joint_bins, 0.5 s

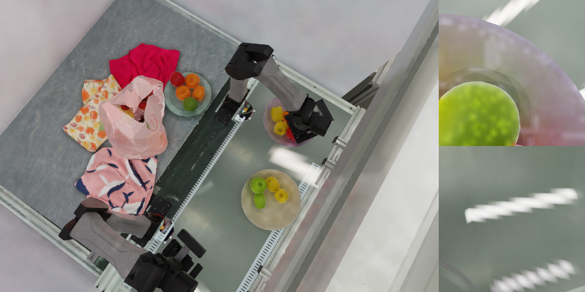R joints 2 63 72 -84 4 -82, 193 -353 202, 25 -6 -97, 96 -10 26, 74. L joints 2 88 56 -42 -14 -51, 290 325 44, 25 25 -93, 81 -58 6, 74. Camera 170 -58 1053, -10 16 -98, 84 55 0

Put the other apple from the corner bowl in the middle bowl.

128 128 128 128 128 128 255 127 127 131 123 127 126 188
